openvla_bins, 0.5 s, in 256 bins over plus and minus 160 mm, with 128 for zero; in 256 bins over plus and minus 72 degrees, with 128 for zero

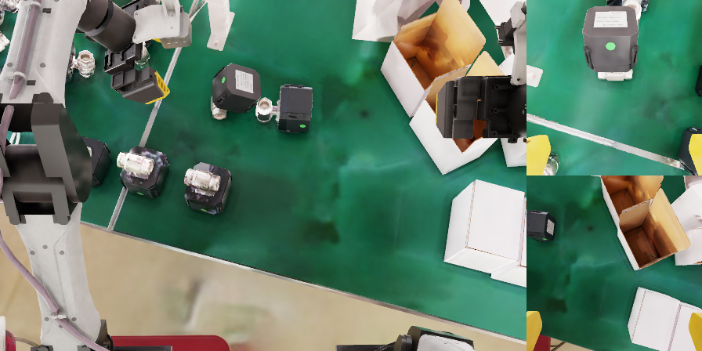R 266 -78 608, -1 -15 99, 100 -2 1, 94. L -156 -174 827, 51 30 81, 5 93 -37, 91. Camera 864, 2 -36 -93

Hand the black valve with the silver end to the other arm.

128 128 128 128 128 128 255 151 135 157 131 140 121 249
